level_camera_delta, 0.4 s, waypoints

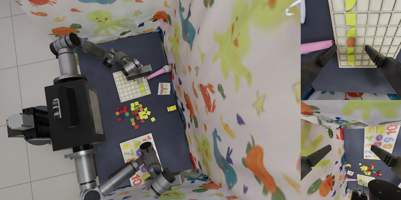R 100 1120 -173, 28 96 5, -94 28 -20, 92. L -73 1383 396, -1 100 1, -96 0 -28, 64. Camera 1439, 0 98 18, 100 0 0

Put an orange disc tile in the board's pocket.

L500476498499500499528
